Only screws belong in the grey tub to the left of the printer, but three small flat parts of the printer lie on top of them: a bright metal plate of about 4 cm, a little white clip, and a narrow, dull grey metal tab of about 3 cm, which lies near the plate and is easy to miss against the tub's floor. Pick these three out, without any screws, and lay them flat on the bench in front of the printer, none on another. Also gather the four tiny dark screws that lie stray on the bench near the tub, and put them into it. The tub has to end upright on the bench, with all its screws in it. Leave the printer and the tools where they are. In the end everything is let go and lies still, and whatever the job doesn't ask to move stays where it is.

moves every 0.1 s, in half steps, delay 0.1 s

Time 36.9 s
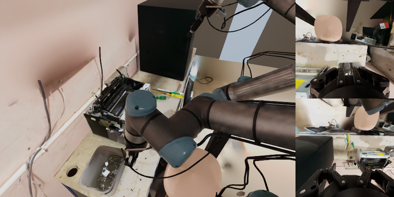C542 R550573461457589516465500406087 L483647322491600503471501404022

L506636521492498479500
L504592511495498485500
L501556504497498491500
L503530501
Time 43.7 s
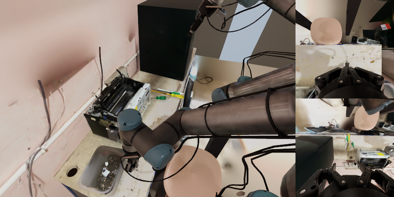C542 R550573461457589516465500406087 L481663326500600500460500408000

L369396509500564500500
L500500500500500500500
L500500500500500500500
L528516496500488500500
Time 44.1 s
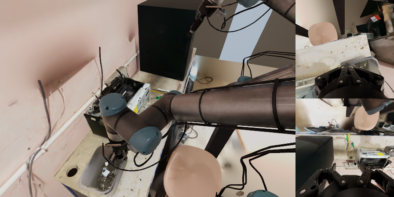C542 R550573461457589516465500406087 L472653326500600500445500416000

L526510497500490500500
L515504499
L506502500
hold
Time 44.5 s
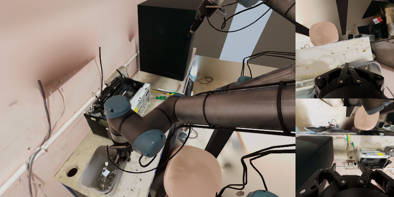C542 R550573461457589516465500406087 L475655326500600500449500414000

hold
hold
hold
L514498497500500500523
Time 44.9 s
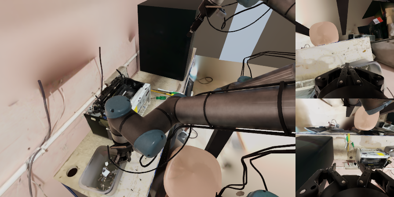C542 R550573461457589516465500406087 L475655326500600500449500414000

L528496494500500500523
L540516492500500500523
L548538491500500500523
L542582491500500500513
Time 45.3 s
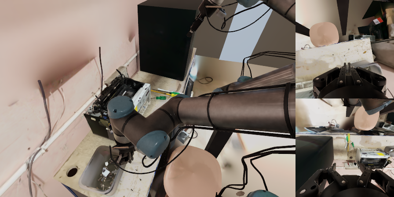C542 R550573461457589516465500406087 L479655325500600500449500414023

L534618494
L522620496
L514610497
L509578497
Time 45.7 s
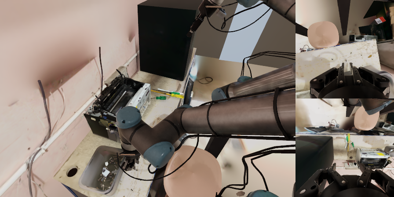C542 R550573461457589516465500406087 L482668325500600500449500414023

L505550496
L503528497
L501514497
L500508500
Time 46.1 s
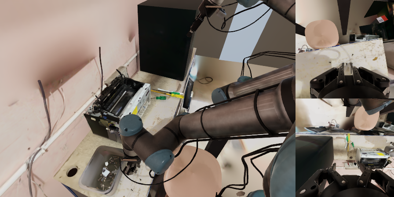C542 R550573461457589516465500406087 L483674325500600500449500414023

L500504500
hold
hold
hold
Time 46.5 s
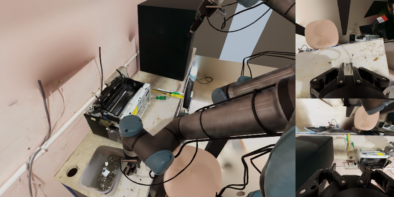C542 R550573461457589516465500406087 L483674325500600500449500414023

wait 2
L500504500
L500508500
L500512500
L500514500
L502512499
L502508499
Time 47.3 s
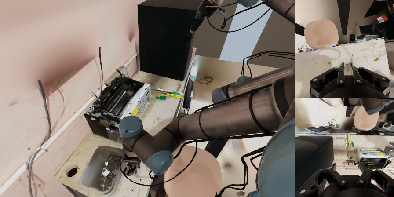C542 R550573461457589516465500406087 L483676325500600500449500414023

L500504500
hold
L500502500500500500477
L500500500500500500477
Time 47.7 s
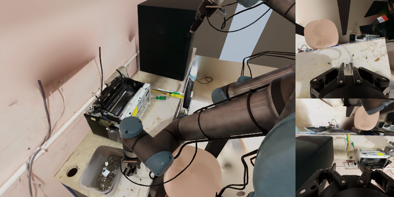C542 R550573461457589516465500406087 L483676325500600500449500414023

L500500500500500500477
hold
L500500500500500500487
hold
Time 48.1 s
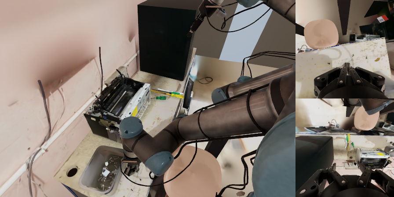C542 R550573461457589516465500406087 L483676325500600500449500414004

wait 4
L500486500500502500497
L500472500500504500497
L496430499500510500497
L490392502503516501497
L467360503503524501497
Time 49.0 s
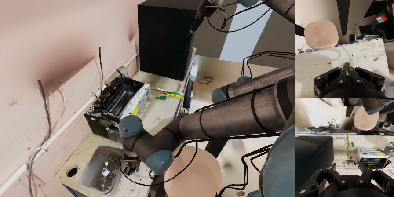C542 R550573461457589516465500406087 L483672325500600500447500415004

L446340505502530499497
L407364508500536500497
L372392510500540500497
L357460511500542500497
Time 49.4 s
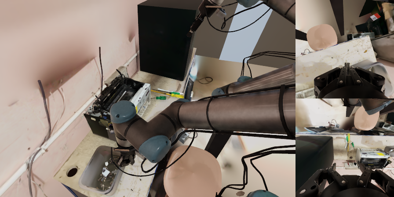C542 R550573461457589516465500406087 L475655326500600500436500423000

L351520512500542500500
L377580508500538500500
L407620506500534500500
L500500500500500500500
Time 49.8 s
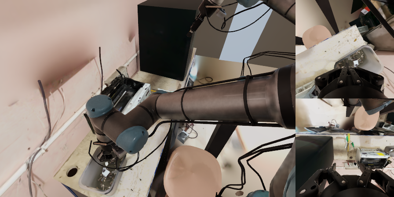C542 R550573461457589516465500406087 L459658327501600500424500435000

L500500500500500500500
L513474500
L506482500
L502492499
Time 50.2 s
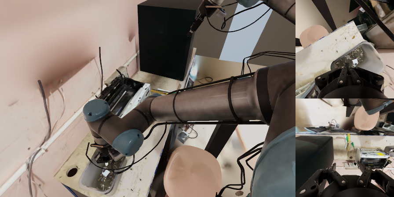C542 R550573461457589516465500406087 L459659327501600500424500435000

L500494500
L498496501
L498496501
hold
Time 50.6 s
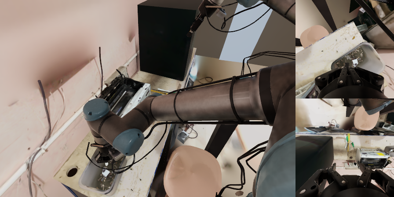C542 R550573461457589516465500406087 L459658327501600500424500435000

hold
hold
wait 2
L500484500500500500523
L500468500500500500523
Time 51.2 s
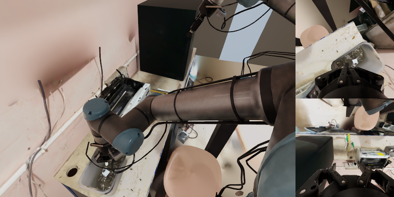C542 R550573461457589516465500406087 L459658327500600500424500435000

L510452498500490500523
L520442497500482500523
L554452495500450500513
L583466493500422500500
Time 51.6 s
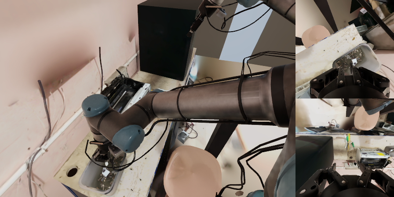C542 R550573461457589516465500406087 L460652327500600500428500431023

L597484492500406500500
L603498490500398500500
L583538493500422500500
L562572495500446500500
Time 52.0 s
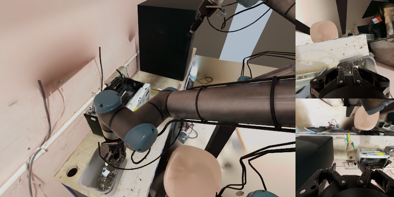C542 R550573461457589516465500406087 L472650326500600500459500409023

L539618496500468500500
L522650496500484500500
L512644498499492498500
L508626497
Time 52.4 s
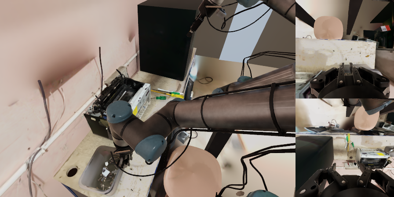C542 R550573461457589516465500406087 L476664326500600501471501404023

L506588498
L506556498
L504532499
L504516499
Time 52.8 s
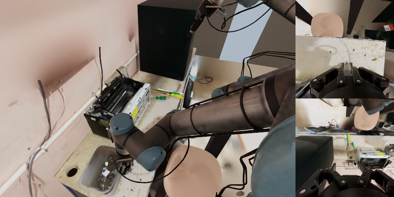C542 R550573461457589516465500406087 L476673326500600500472501404023

L504510499
L502506499
L502504499
hold
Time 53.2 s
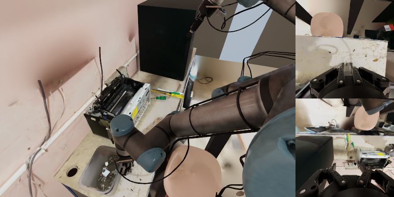C542 R550573461457589516465500406087 L476675326501600500472500404023

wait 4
L499504498
L501508497
L501510497
L500512500
L500510500
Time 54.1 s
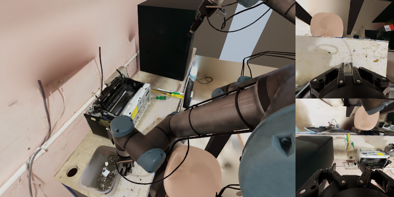C542 R550573461457589516465500406087 L477676326501600500472500404023

L500506500
L500504500
hold
L500502500499500503477
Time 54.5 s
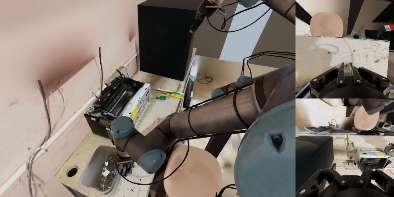C542 R550573461457589516465500406087 L477676326501600500472500404023

L500500500499500503477
L500500500499500503477
hold
L500500500
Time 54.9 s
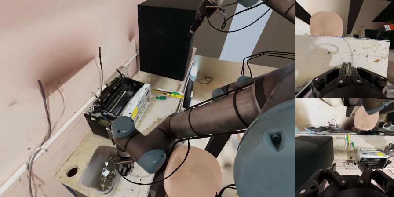C542 R550573461457589516465500406087 L477676325500600500472500404004

L500500500500500500510
L500500500500500500510
L500500500500500500510
L500500500500500500510
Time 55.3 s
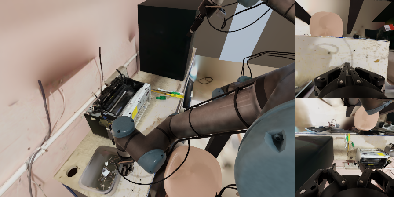C542 R550573461457589516465500406087 L477676326500600500472500404007

L500500500500500500506
hold
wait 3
L500502500
L500502500500500500486
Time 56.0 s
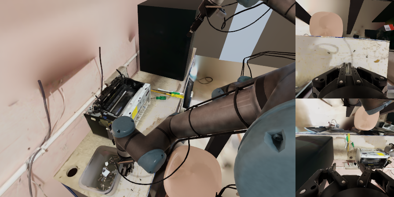C542 R550573461457589516465500406087 L477676326500600500472500404014

L500502500500500500486
L500502500500500500486
hold
L501496497500500500494
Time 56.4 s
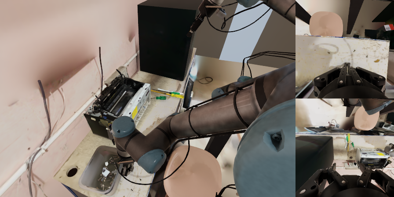C542 R550573461457589516465500406087 L477676326500600500472500404004

L501494497
L501494497
L499496498
L500496500
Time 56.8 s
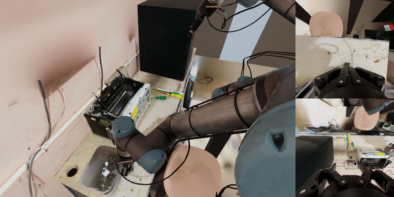C542 R550573461457589516465500406087 L477676325500600500472500404004

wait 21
L500490500500496500496
L500480500500492500496
L500448500500482500496
L498420501500472500496
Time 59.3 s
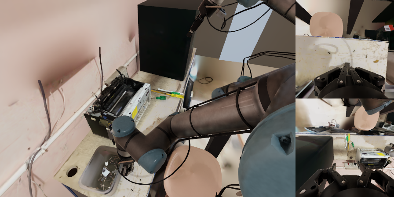C542 R550573461457589516465500406087 L477675325500600500474500404004

L498386501500460500496
L498360501500452500496
L481364501500446500496
L465374502500444500496
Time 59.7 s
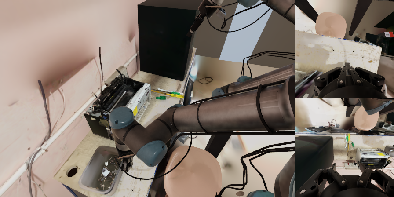C542 R550573461457589516465500406087 L476661325500600500490500401004

L426406508500442500496
L393436511500440500496
L380474514500440500496
L377504513500440500496
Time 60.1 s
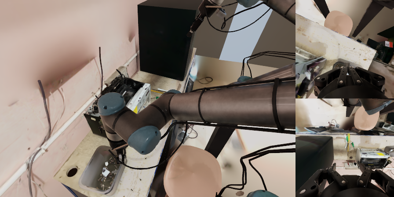C542 R550573461457589516465500406087 L467651327500600500514500401004

L402548510500442500496
L428584507500442500496
L455608504500444500496
L475622503500448500496
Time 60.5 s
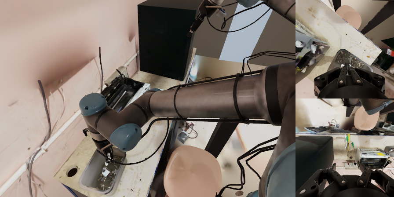C542 R550573461457589516465500406087 L456657328500600499538499407004

L487606500500458500496
L496588499500466500496
L499558498500478500496
L501536497500486500496
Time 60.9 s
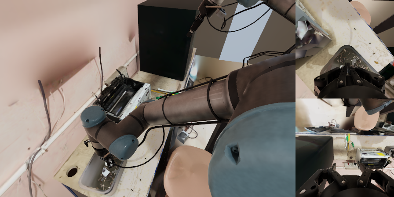C542 R550573461457589516465500406087 L454669328500600500553500415004

L501520497500492500524
L502510499500496500524
L502506499500498500524
L502502499500500500524
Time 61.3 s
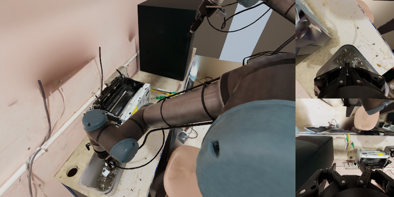C542 R550573461457589516465500406087 L454671328500600500555500417011

L500502500500500500516
hold
hold
hold
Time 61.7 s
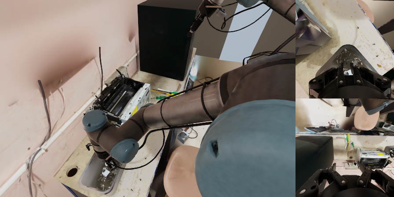C542 R550573461457589516465500406087 L454672328500600500555500417028

L500486500
L500474500
L489456506500498500500
L479438512
L470464517503494501500
L464494519503494501500
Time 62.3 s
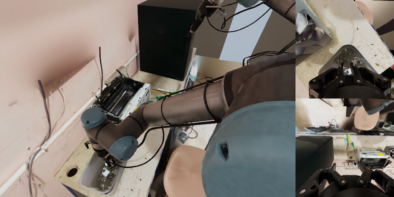C542 R550573461457589516465500406087 L453667328500600499556499417028

L469520515503494501500
L479540512
L486534507
L491524505
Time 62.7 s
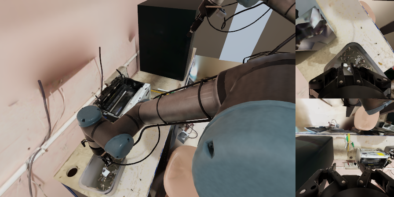C542 R550573461457589516465500406087 L450669330500600500558500418028

L494514502
L498506501
hold
hold
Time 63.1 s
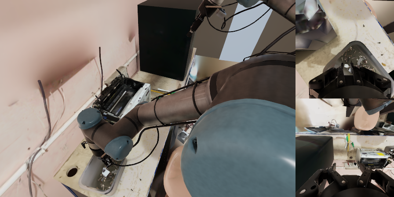C542 R550573461457589516465500406087 L449671331500600501558501419028

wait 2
L499502498497492499500
L499508498497486499500
L499512498498486501500
L497514499500488500500
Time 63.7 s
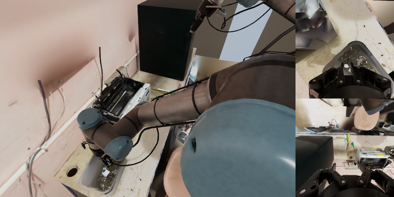C542 R550573461457589516465500406087 L449672330500600500561500421028

L498512501500492500500
L500508500
L500506500
hold
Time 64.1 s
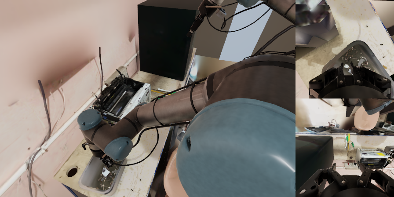C542 R550573461457589516465500406087 L449673330500600500563500423028

L500502500500500500472
L500502500500500500472
L500500500500502500472
hold
